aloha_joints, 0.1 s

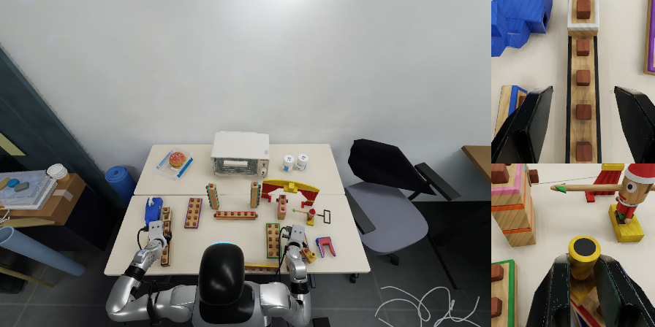R joints -1 -28 -20 -36 46 50 -24, 291 -279 64, 87 -24 -42, -26 -97 1, 16. L joints 17 89 19 -19 -104 33 31, 280 300 66, 70 10 -71, 14 -99 0, 48. Camera -111 -44 1030, 63 -2 -78, -2 -100 1
[0.290, 1.549, 0.340, -0.332, -1.823, 0.573, 0.547, 0.58, -0.012, -0.485, -0.351, -0.620, 0.811, 0.870, -0.427, 0.20]

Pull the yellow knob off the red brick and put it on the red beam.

[0.290, 1.549, 0.340, -0.332, -1.823, 0.573, 0.547, 0.59, 0.002, -0.477, -0.324, -0.593, 0.800, 0.875, -0.425, 0.01]
